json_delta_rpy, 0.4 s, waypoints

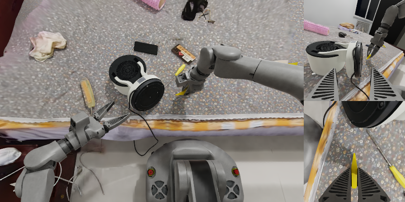R 570 47 45, 2 12 -99, 97 25 5, 17. L 439 375 160, 65 -65 -38, -62 -75 23, 99. Camera 231 214 822, 35 2 -94, -1 -100 -2

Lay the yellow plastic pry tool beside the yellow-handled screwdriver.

{"right": {"position": {"x": -0.5, "y": 2.5, "z": -22.8}, "rotation": {"roll": 0.1, "pitch": -0.1, "yaw": 0.4}, "grip": 0.00}, "left": {"position": {"x": 0.2, "y": -0.5, "z": -0.2}, "rotation": {"roll": 0.1, "pitch": 0.1, "yaw": 0.5}, "grip": 0.83}}
